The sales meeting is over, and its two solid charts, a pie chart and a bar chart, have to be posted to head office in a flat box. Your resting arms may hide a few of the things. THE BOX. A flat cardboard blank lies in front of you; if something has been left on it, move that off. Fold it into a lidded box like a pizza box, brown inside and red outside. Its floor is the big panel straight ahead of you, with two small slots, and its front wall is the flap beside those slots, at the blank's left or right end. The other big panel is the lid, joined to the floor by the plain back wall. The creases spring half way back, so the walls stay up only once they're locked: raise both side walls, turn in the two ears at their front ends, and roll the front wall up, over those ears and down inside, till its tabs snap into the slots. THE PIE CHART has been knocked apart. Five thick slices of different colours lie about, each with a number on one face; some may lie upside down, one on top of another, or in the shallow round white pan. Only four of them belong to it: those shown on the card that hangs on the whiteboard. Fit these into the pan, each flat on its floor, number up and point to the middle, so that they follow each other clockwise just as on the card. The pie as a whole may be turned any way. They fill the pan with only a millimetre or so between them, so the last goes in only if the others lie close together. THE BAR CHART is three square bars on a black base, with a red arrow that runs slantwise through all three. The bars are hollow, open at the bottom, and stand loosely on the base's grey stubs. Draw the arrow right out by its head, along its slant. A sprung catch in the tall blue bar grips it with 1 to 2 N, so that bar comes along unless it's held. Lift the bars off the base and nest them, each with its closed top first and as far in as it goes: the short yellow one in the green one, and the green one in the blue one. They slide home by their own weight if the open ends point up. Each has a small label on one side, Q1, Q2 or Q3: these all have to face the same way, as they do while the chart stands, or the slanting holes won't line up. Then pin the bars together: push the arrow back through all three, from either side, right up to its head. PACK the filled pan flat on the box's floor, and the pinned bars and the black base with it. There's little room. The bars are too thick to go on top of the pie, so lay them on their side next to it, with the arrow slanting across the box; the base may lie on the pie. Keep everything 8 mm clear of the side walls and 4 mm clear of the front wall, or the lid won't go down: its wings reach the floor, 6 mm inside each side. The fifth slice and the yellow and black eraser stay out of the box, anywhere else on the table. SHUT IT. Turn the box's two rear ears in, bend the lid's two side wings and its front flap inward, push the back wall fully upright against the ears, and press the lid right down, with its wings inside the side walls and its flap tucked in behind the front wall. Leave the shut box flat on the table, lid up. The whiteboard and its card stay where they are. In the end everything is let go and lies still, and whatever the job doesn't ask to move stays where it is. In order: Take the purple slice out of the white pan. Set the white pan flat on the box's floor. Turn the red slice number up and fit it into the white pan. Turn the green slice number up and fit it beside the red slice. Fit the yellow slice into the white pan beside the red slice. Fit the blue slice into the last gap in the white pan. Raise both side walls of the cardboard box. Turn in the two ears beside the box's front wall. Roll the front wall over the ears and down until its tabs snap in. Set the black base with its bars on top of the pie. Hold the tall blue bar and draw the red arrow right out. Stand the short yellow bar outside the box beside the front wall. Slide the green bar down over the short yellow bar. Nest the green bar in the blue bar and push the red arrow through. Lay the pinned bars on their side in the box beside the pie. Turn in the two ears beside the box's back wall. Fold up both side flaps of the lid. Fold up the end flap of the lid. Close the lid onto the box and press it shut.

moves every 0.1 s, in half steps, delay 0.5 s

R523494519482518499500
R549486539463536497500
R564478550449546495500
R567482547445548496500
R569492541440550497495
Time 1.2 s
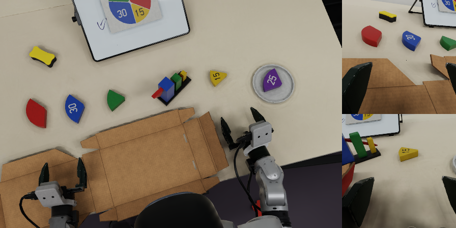C573 R543722324465516592594509534082e558705236 L432718292488514598598488514082e462704209

R572496538440550497495
R575500535438550496495
R576504533437550496500
R564532529445540496500
R557560525454532495500
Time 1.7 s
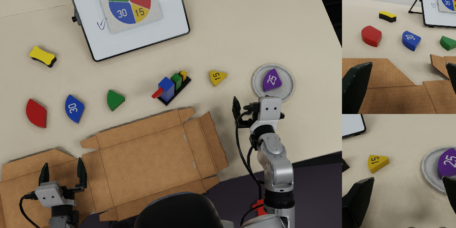C573 R553717334492541591599511504081e558705252 L432718292488514598598488514082e462704209

R533552514473518494500
R511520512488506497500
R502498507
R498490508
R497486510
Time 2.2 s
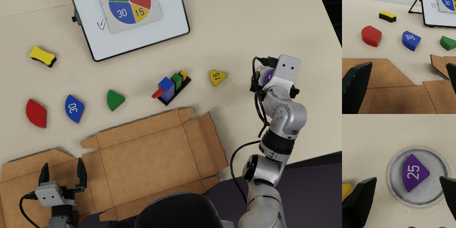C573 R568716344521572566594504466076e551694280 L432718292488514598598488514082e462704209

R497486510
R498490506
R501494502
R499496502
hold
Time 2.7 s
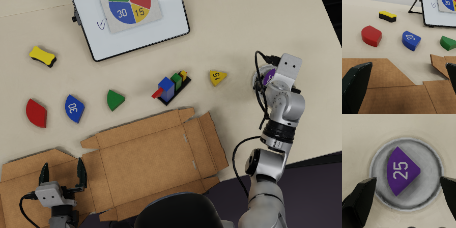C573 R571722345525578557592499460076e552691283 L432718292488514598598488514082e462704209

hold
hold
hold
R502514507500504500500
R504524514
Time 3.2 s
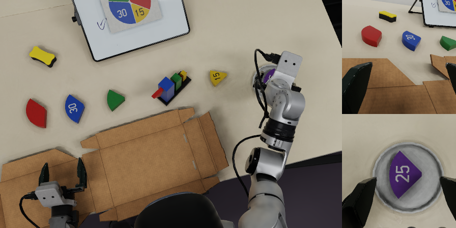C573 R570721346525577558592499461076e552690283 L432718292488514598598488514082e462704209

R506528516500506500500
R503518511
R504514507
R504514507502502499500
R504516507
R505514504
R502516501
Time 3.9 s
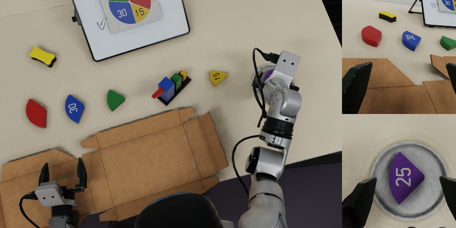C573 R571724347527578557591499459076e552690284 L432718292488514598598488514082e462704209

R502518499
R502518499
R501514498500502500465
R499508498500502500465
R499506498500502500479
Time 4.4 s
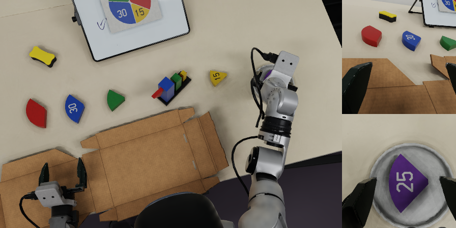C573 R571727349528577558591499458076e552690284 L432718292488514598598488514082e462704209

R499506498498500501492
R499506498498500501492
R499506498498500501492
R501506496
R499506498
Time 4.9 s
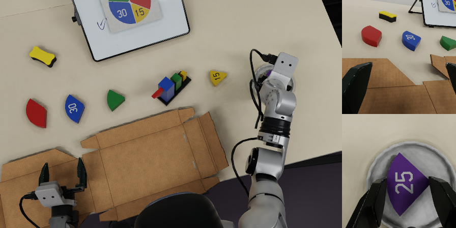C573 R571728349528577558591499458049e552690284 L432718292488514598598488514082e462704209

R499506498
R499506496
R499504496
R499504496
R499504496
R499504498
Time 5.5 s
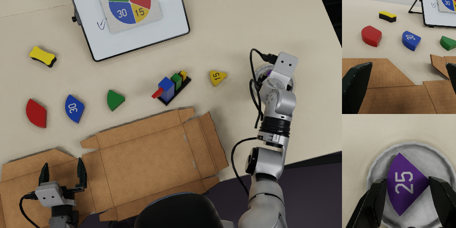C573 R571728349528577558590499457049e552690284 L432718292488514598598488514082e462704209

R499504498
R499504498
R499504498
hold
R510482495
R519460491
R557462477502498501490
R593464473509498498490
R615468471513496500490
R610472472510494501490
R599480477510494503490
R584490483510494503490
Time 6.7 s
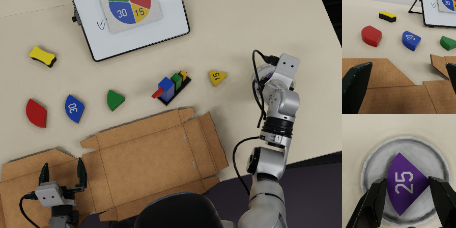C573 R574728346527580554591497458049e554689283 L432718292488514598598488514082e462704209

R551502498512496501490
R527512508511498499490
R512508516511500497490
R511506514507500496490
R506504508
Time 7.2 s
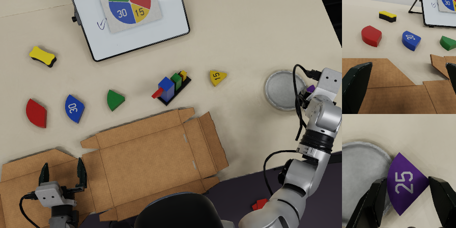C573 R598727335527580554591497460049e568686276 L432718292488514598598488514082e462704209

R503502503
hold
hold
hold
hold
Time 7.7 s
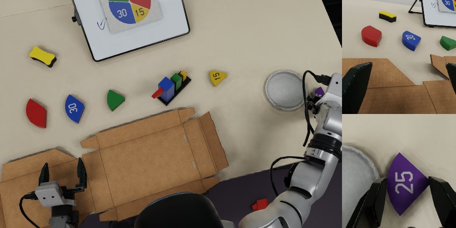C573 R603729336526577558592499461049e571685274 L432718292488514598598488514082e462704209

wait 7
R502502499500500500514
R502502499500500500514
R504498501501500498509
R505484512506500495500
R505484510505500497500
R503486509
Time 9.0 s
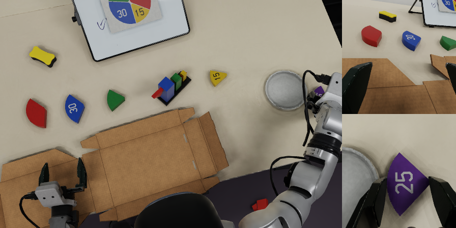C573 R603730336525577559592499461051e571685274 L432718292488514598598488514082e462704209

R499468502
R497448495
R475440499502488501491
R454444507501476502491
R431452523501458502477
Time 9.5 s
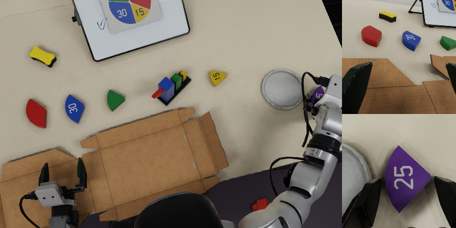C573 R603731335525578557592499461062e571685274 L432719292488514598598488514082e462704209

R411460534499446502482
R423500536498454501484
R442536535497466503492
R471538521499484504500
R492526506498494501500
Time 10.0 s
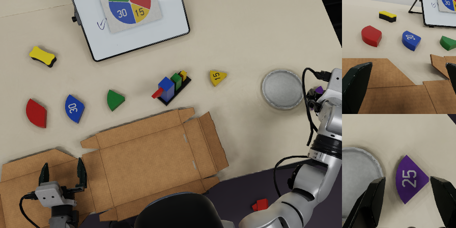C573 R599721336521577560595498469049e572684273 L432719292488514598598488514082e462704209

R498510499
R501506498
hold
hold
hold
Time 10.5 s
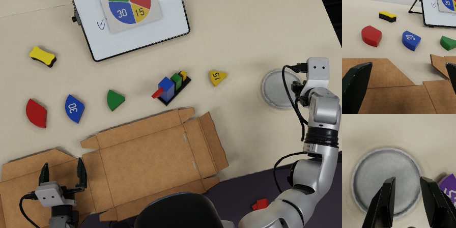C573 R586721343503577564600499496029e572681276 L432719292488514598598488514082e462704209

hold
hold
R509500497
R516500494
R521500492
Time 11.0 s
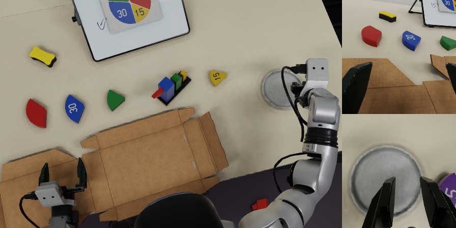C573 R586722343503577563600499496029e572681276 L432719292488514598598488514082e462704209

R525498493
R523500492
R522502490
R521500492
R519500493
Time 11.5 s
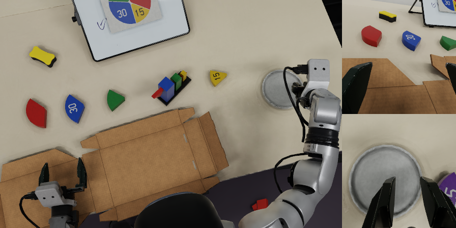C573 R587722343502577564600500496029e572681275 L432719292488514598598488514082e462704209

R514500494
R507500498
R507498498
R507500496
R505498497
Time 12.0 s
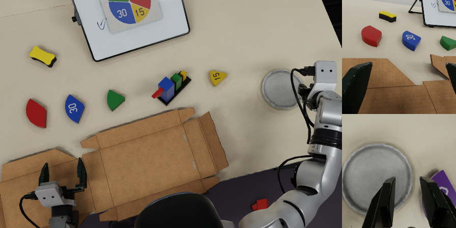C573 R591722341502577564600501496029e573680275 L432719292488514598598488514082e462704209

R505498497
hold
hold
hold
hold
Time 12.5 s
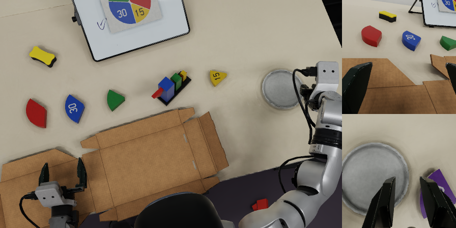C573 R592722341502577564600500496029e573679275 L432719292488514598598488514082e462704209

R498516506
R499528512
R502534515
R502532507
R502530501
R498526501
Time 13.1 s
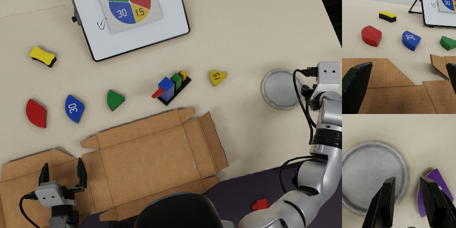C573 R592722341503577563600499496029e573679275 L432719292488514598598488514082e462704209

R495524503
R495522503
R498518501
R496516501
R496514499
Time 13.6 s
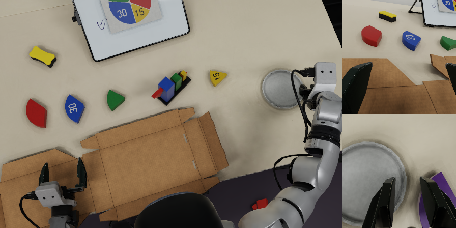C573 R593727343503577564600499496029e571679277 L432719292488514598598488514082e462704209

R494516498
R495518496
R495518494496500501472
R493516494496500501472
R493512496498500499486
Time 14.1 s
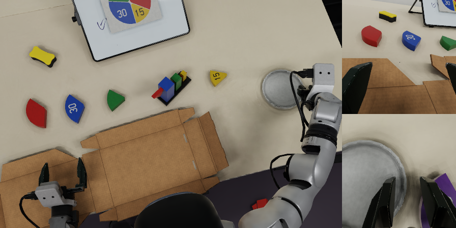C573 R593730344503576565600499496029e570680279 L432719292488514598598488514082e462704209

R492508498
R492510498
R495510496
R494508498
R495508496
